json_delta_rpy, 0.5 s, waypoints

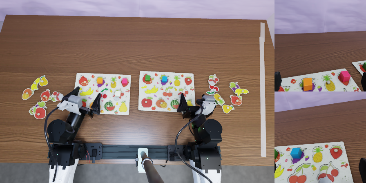R 235 -245 146, 97 2 -26, -1 -99 -13, 96. L 237 196 173, 95 -31 -9, -30 -95 8, 96. Camera 60 0 795, 29 -1 -96, 1 -100 1

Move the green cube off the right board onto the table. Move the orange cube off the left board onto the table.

{"right": {"position": {"x": 24.0, "y": 33.6, "z": -1.6}, "rotation": {"roll": -2.5, "pitch": 14.7, "yaw": 0.5}, "grip": 0.52}, "left": {"position": {"x": 15.7, "y": 0.0, "z": -1.4}, "rotation": {"roll": 2.0, "pitch": 13.4, "yaw": 0.8}, "grip": 0.52}}
